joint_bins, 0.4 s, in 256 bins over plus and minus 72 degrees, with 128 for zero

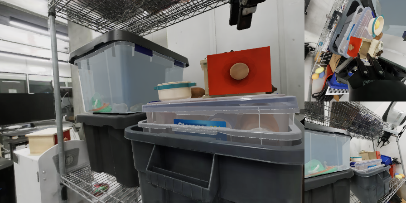R joints -27 -5 1 -118 42 132 4, 607 -192 401, 58 26 -77, 61 49 62, 32. Camera 273 -242 260, 77 64 -2, 64 -77 -6

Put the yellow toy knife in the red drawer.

done
